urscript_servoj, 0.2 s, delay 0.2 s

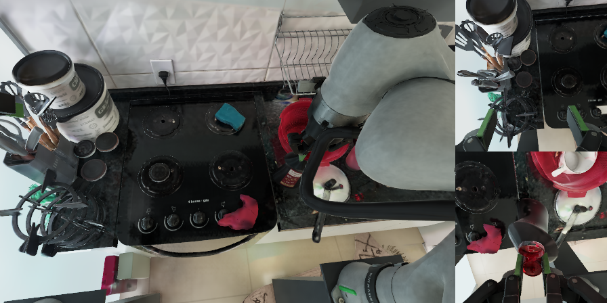R joints 52 -35 -24 -158 -20 123 47, 313 -260 300, 2 -5 -100, -4 -100 5, 27. L joints -5 -62 -9 -160 -3 127 -6, 352 333 469, 49 0 -87, -3 -100 -1, 91. Camera 75 -15 790, 47 -9 -88, -10 -99 5
servoj([0.9016, -0.6047, -0.4237, -2.7489, -0.3478, 2.1490, 0.8192]) # right
rq_move(180) # right
servoj([-0.0914, -1.0788, -0.1574, -2.7952, -0.0592, 2.2245, -0.1046]) # left
rq_move(0) # left

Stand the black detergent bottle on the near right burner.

servoj([1.0602, -0.0962, -0.4440, -2.2731, -0.0494, 2.1156, 0.7307]) # right
rq_move(255) # right
